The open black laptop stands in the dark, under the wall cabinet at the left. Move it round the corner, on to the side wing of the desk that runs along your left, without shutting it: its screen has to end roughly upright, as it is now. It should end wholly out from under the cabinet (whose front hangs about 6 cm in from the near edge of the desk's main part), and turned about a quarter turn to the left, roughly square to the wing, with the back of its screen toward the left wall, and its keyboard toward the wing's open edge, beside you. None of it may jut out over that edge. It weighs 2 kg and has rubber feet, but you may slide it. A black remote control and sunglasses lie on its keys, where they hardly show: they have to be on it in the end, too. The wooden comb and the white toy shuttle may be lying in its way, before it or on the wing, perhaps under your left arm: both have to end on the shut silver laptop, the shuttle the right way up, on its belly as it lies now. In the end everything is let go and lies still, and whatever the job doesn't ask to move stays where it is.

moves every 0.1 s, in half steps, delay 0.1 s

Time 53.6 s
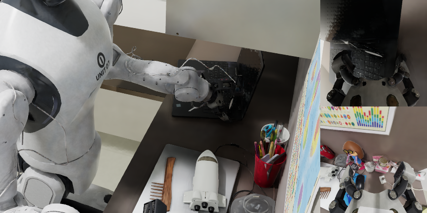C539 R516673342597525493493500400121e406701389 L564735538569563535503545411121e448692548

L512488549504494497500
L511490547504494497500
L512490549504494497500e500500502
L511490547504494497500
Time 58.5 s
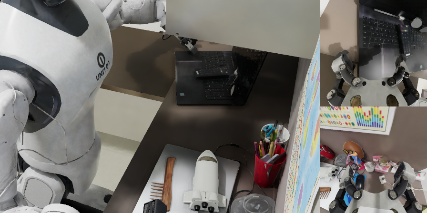C539 R516673342597525493493500400121e406701389 L536731627571567479501469405120e447665580

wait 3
L502504500
L504508497
L506510497
L504510497
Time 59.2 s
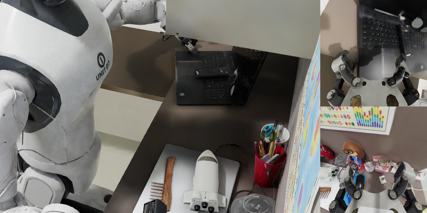C539 R516673342597525493493500400121e406701389 L537732627571567479502469405120e447665580

L502512498e503490506
L502510500e501488508
L494516501
L496516501
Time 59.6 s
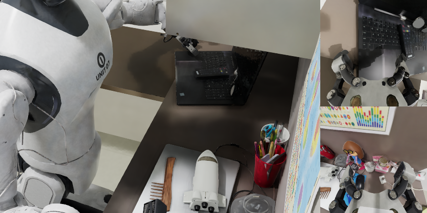C539 R516673342597525493493500400121e406701389 L537734626572567479501469405120e449664580

L500510500
L502506500
L500508500
L500512498e503490506
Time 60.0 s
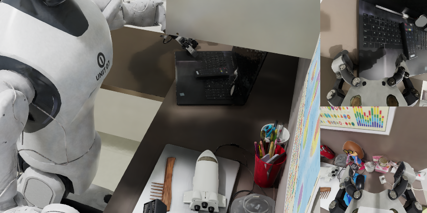C539 R516673342597525493493500400121e406701389 L538736627572566479501469405120e450664580

L500500500
L500500500500500500500
hold
hold
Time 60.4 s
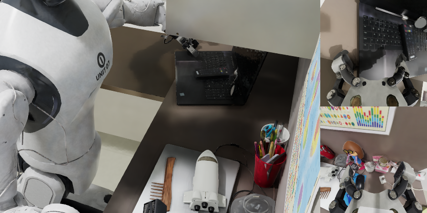C539 R516673342597525493493500400121e406701389 L539735627573565479501469405120e450663581

hold
L493504495500500502500
L489506492501500506500
L490504489
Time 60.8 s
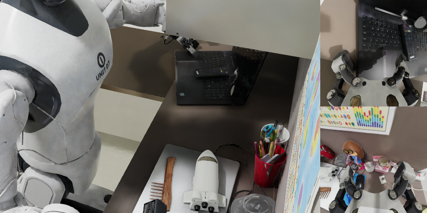C539 R516673342597525493493500400121e406701389 L538736626572566479501469405120e449663581

L492502487
L492504487
L492506487500502502500e489488506
L488506486e487484508
